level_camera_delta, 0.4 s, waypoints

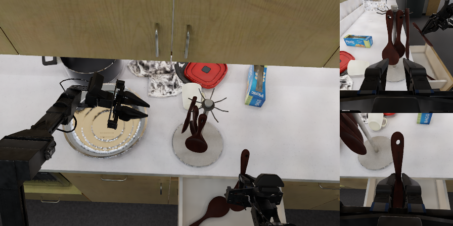R 243 861 237, -3 61 79, 100 7 -2, 11. L -58 778 418, 98 20 -9, -9 -1 -100, 29. Camera 1021, 2 88 47, 100 -2 0

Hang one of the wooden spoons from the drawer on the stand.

R438422545546460500489 L500500500500500500499
